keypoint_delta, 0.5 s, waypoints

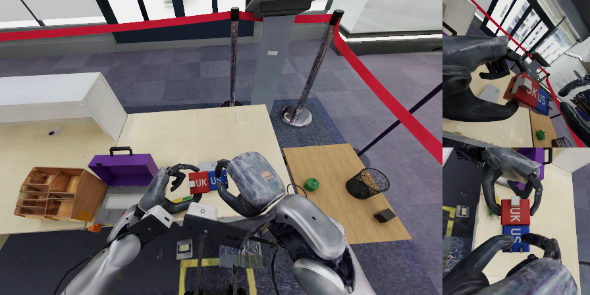R -18 328 144, -54 76 35, -10 -47 88, 9, tips 71 117 115, 59 130 126, 38 110 68, 21 117 74, -1 120 70. L -73 372 160, 95 21 23, 10 47 -88, 48, tips 54 -89 137, 45 -155 139, 17 -116 74, -1 -125 83, -22 -128 77. Camera 638, -3 82 58, 100 3 0

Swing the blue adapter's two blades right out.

R497504500501499504501503496 L500500500498494512501506489t500500500i500500500m500500500
